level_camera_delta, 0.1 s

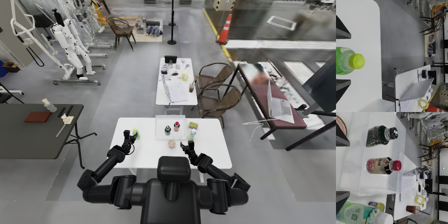R 174 1138 545, -21 41 89, 97 1 22, 67. L -320 1122 628, 4 42 90, 100 0 -4, 62. Camera 1290, 1 78 62, 100 -1 0

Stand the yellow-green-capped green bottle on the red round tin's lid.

R522506477499500499501 L503500500500501500499
